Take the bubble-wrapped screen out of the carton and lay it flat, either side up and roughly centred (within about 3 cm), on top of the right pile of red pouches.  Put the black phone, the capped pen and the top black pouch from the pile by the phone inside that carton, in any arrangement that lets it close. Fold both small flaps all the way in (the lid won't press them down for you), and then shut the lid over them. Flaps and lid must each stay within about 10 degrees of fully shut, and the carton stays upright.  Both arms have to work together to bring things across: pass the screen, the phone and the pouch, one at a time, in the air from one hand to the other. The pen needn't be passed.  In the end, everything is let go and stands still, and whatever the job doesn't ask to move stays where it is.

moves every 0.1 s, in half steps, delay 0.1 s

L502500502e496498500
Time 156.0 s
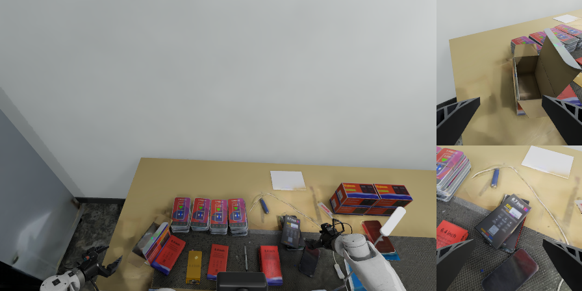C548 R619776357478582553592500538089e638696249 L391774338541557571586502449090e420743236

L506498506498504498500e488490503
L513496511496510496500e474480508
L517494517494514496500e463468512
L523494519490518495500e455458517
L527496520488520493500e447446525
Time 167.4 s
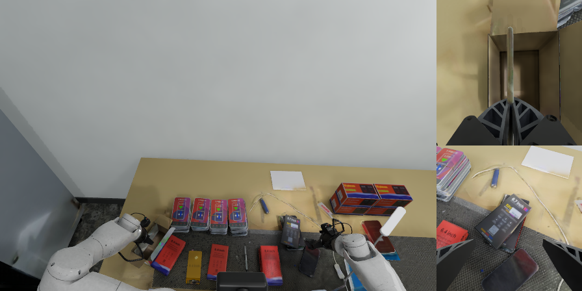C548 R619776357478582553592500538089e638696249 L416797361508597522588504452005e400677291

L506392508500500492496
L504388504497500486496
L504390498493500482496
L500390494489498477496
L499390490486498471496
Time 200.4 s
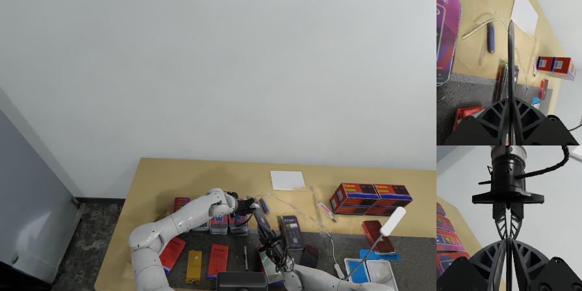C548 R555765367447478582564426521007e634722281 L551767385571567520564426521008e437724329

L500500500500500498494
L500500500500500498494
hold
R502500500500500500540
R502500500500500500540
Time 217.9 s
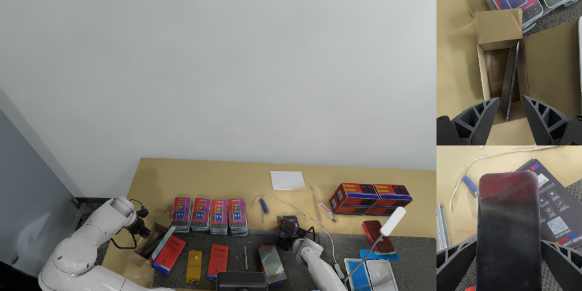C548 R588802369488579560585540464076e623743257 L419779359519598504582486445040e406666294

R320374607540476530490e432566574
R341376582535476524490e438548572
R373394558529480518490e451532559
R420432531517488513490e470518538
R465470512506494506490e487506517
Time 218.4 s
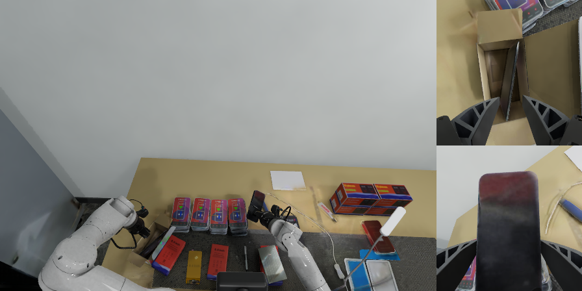C548 R552776390463555575578562493076e609757273 L419779359519598504582486445040e406666294

R488492503
R494498500
R496498500
R496498500
R496498500
R496498500
R496498500
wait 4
L503496510502498500500e502498504
L508484532502496500500e513492519
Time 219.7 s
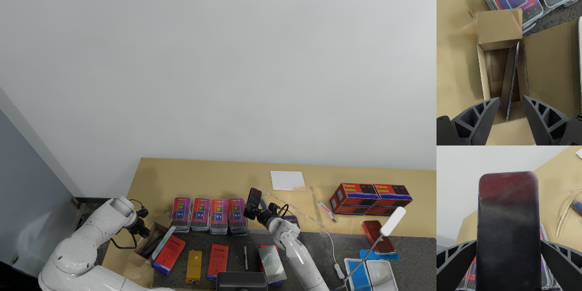C548 R548772392460552576577564497076e607758275 L419779359519598504582486445040e406666294

L524470565504496500500e528486540
L550460595506494500500e544482561
L587458613508496494500e559486579
L634462624507500488500e573496590
L684472621505502480500e584512599
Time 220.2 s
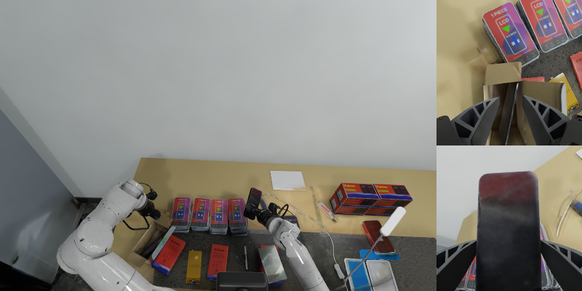C548 R548772392460552576577564497076e607758275 L434770381524596511585484449040e416664308

L735484608502506470500e594528601
L769494578498508462500e600544596
L789498545491508456500e601558586
L785498513485508453500e598566572
L764494488481508453500e592568557
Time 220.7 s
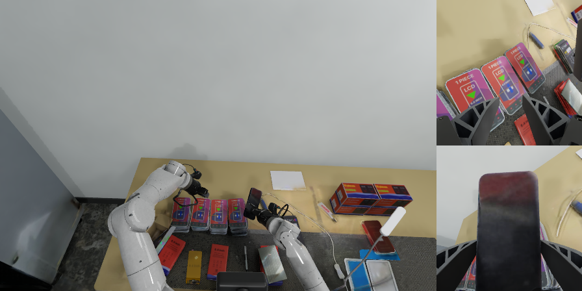C548 R548772392460552576577564497076e607758275 L497763403555583509573457448040e439671330

L721490473482506459500e576564540
L667490470484504467500e558550527
L599494478489502481500e535532514
L539500488496502492500e516514505
L510500497
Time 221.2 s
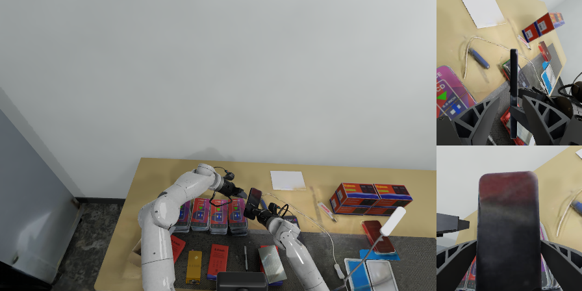C548 R548772392460552576577564497076e607758275 L540760399577564498556432453040e454683338

hold
hold
L502504496
L502504496
L502502498
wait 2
L514512497500500500493
L524520497500500500493
L524520497
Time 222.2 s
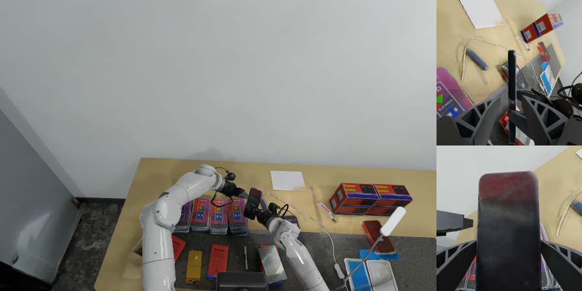C548 R548772392460552576577564497076e607758275 L542761399577564498555432452036e455684338

L520514499500500500490
L518512499500500500491
L516510497500500500495
L514508499
L512506499
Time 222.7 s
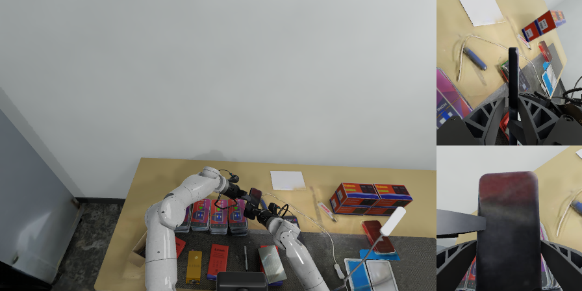C548 R548772392460552576577564497076e607758275 L546765398577564498556432453025e458687339

L512506499
L510504499
L510504499
L508504500
L506502500500500500487
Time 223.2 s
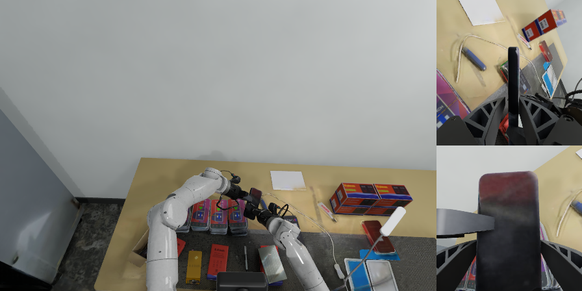C548 R548772392460552576577564497076e607758275 L547767398577564498556432453025e460688339

L504498500500500500487e510496499
L502498500500500498481
L500498502500500500487
L498500502500500500489
L500500502500500500489
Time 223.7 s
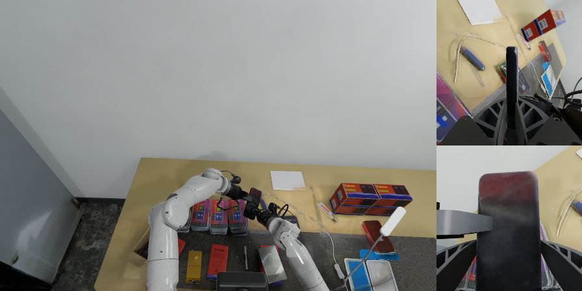C548 R548772392460552576577564497076e607758275 L548767398577564497555431453012e461688339

L500500502500500500489
hold
hold
R500500500500500500515
R500500498500500500515
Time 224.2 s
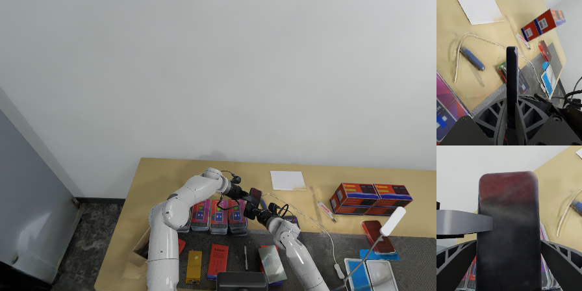C548 R548772392460552576577564497077e607758275 L548767398577564497555431453012e461688340

R505492490500500500512
R511488481
R513490481
R511492483
R507498490
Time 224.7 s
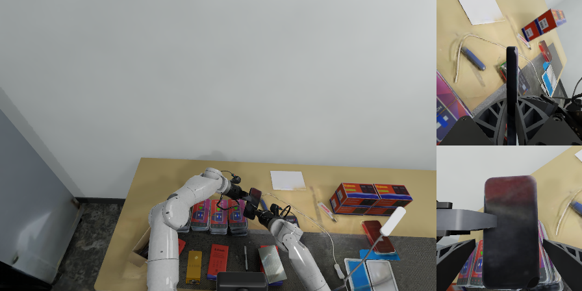C548 R549769389459551576577564498089e609757272 L548767398577564497555431453012e461688340

R506502496
R504504498
R502504500
R502504498
R502504498
R502504500
R502504500
R502504498
R502504498
R502504500
R502504500
R502504498
R528508500498508500500e509494487
R596516500496524502500e530480464
R666518498496538500500e550460439
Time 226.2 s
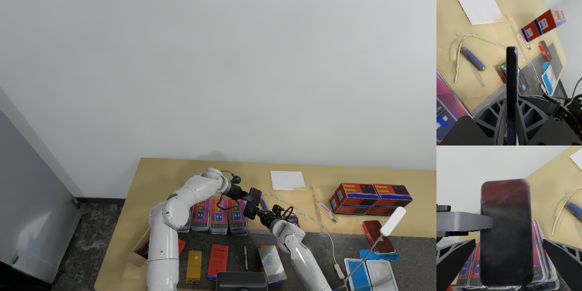C548 R554769388463551577576565494089e611755270 L548767398577564497555431453012e461688340

R698508492498544496500e560446432
R680494489500540494500e555442443
R618490491502524496500e536456464
R548494495502508498500e515480485
R514502497
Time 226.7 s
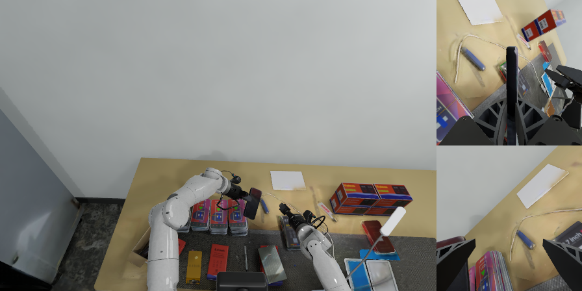C548 R591769387486551585571565473089e622745258 L548767398577564497555431453012e461688340

R504504500
R502504500
R502504500
R502504500
R502504500
R502504498
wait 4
L484502503502500504490e494492498
L438510508507502516490e478478495
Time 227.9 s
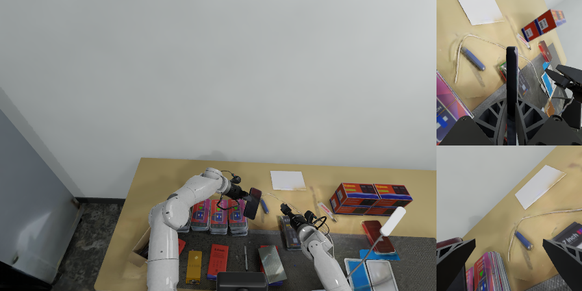C548 R592769387487551585571564472089e622745257 L548767398577564497555431453012e460687339

L369522518510502531490e455460489
L307522524513500543490e437444480
L259514518515498551490e420430467
L224504503513496555490e407424451
L204496478507494556490e402426438
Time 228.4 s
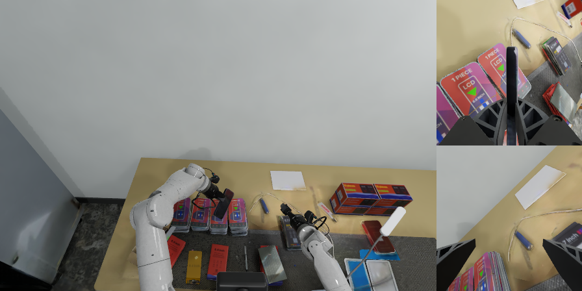C548 R592769387487551585571564472089e622745257 L513772401555584502571455446012e450677336

L206490447503494552490e399432424
L229488420499494544490e403444414
L264492400496496536490e408458409
L309500391494498528490e416474409
L357508392493498520490e429488418
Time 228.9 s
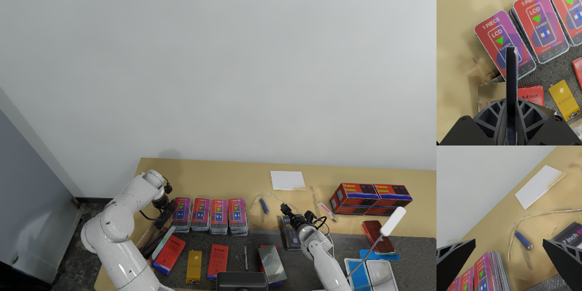C548 R592769387487551585571564472089e622745257 L437772383510599504584494446012e424662315

L400514408495500514490e444496429
L438514428496502508490e459502446
L467510458e474504467
L487504483e489504487
L494502494
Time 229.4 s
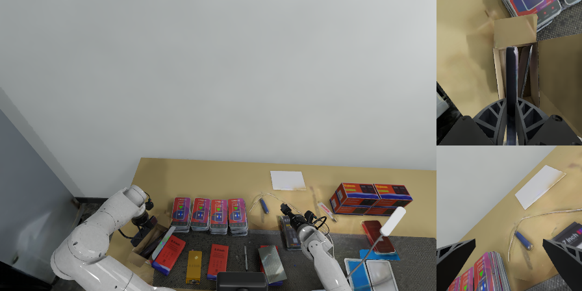C548 R592769387487551585571564472089e622745257 L418774365500600501584500446012e413661302

L496502496
L496502496
L496502496
L496504496
L496504496
L496502496
L496502496
L498502496
hold
L498502498
L498502498
L498502498
L498526500496500502490
L500550500496498502490
L500562498
L500564496e518520541
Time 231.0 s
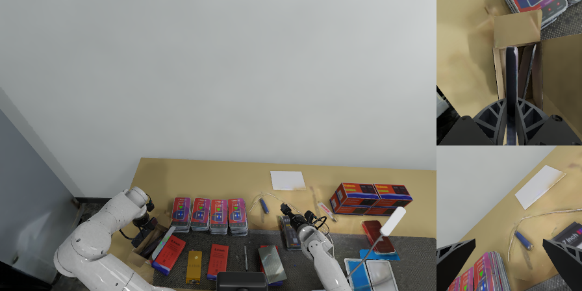C548 R592769387487551585571564472089e622745257 L418780366500600500584501446012e413664304

L496564496496500500490e521520543
L490562493494500502490
L492564496
L494564496496500498490
L494558494
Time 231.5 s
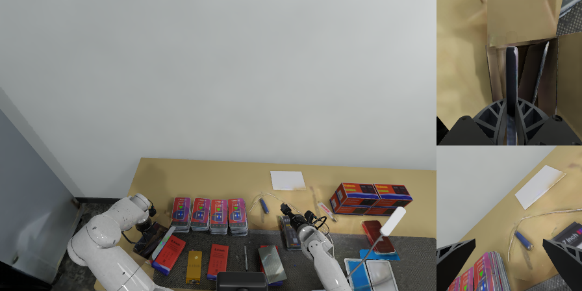C548 R592769387487551585571564472089e622745257 L418795366501600499584499446012e415670313

L494552494
L496542496496500498490
L498536496
L498530498
L498526496
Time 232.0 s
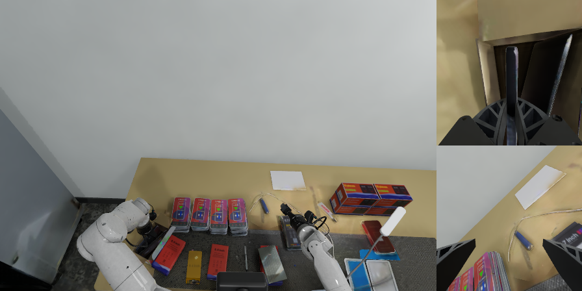C548 R592769387487551585571564472089e622745257 L417805366502600497584496446012e416678317

L498516498500500500509
L498506498
L498502500500500500514
L498500498500500502508
L498472498
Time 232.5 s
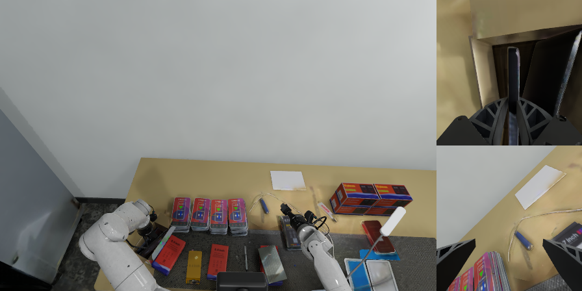C548 R592769387487551585571564472089e622745257 L417808366503600497584496446017e417679318

L498442498
L500422496504500494500
L503416490505498488500
L507410480509496481509
L513404475513498477509
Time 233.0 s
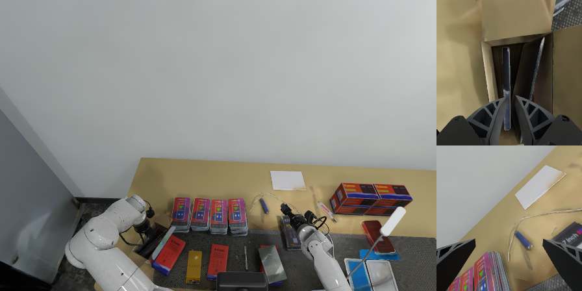C548 R592769387487551585571564472089e622745257 L418794364506600498584493446020e414671311

L511430479509498481507
L506456492507498490500
L500482496
L498496498
L498502496
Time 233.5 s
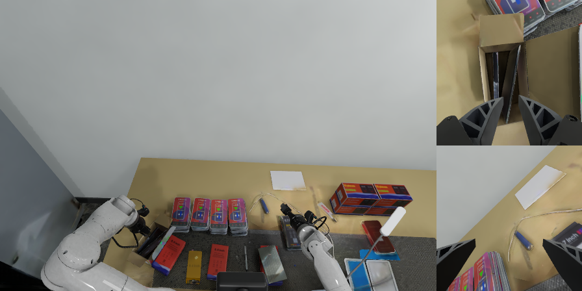C548 R592769387487551585571564472089e622745257 L420779360519598505583486447030e408664296

L498504496
L498504496
L498504496
L498504496
L498504496
L500504496
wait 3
L504502504e502500504
L521500523506502500500e507498512
L547498551516506499500e518494525
L576498570522510497500e526492538
L605502580524510495500e535494550
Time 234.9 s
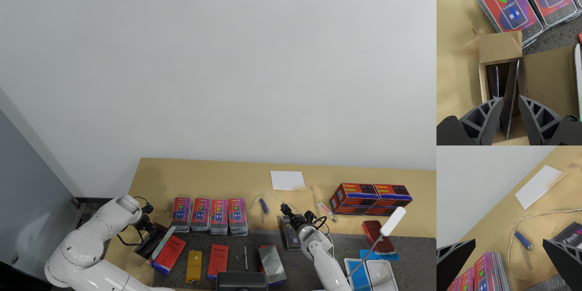C548 R592769387487551585571564472089e622745257 L425779366520598510583489445030e409663298

L633506586527510490500e542500562
L661512583527508488500e550506569
L684520569525502484500e559516577
L705526550523496479500e565526580
L712534521515490477500e571536580
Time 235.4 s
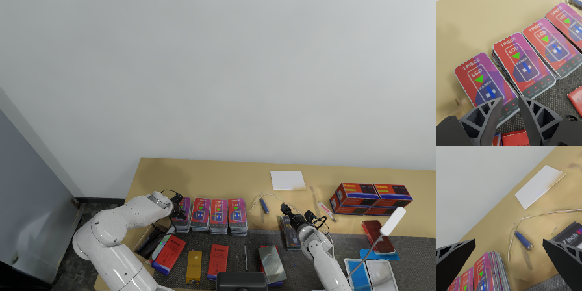C548 R592769387487551585571564472089e622745257 L465780391531587538581497441030e422665315

L710542491507484478500e575548578
L700550462499478476500e578558571
L686560429489472479500e578568563
L662564400481470483500e577572553
L643564373473468486500e575574544
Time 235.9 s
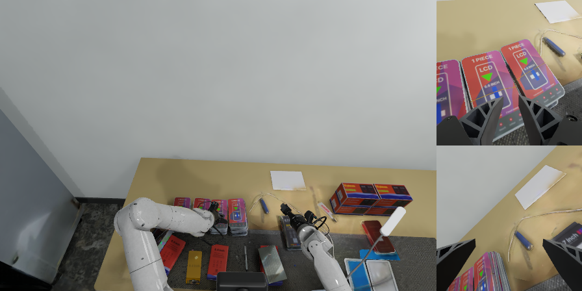C548 R592769387487551585571564472089e622745257 L513790387537579549591482462030e440678332

L612560359467470492500e570572532
L591552352466474498500e564568524
L570540358468478502500e557562515
L554528371470482502500e547550509
L536518398476488501500e534538504
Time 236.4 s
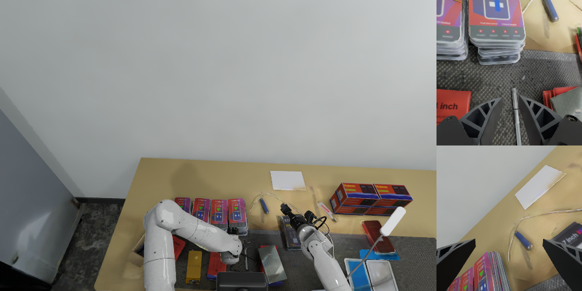C548 R592769387487551585571564472089e622745257 L534802357528588538596473492030e455693339

L522510439486494501500e520522503
L510504473e510510501
L506500494
L504498498
L504498498
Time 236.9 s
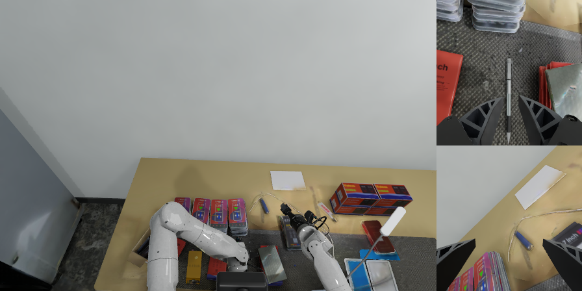C548 R592769387487551585571564472089e622745257 L539805343524592529597474502030e460698340

L504498498
L504498498
L504498498
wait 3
L508522500501502516500
L516544499500502532500
L524548497500502530500e580550493
L520544497502502526500e559560488
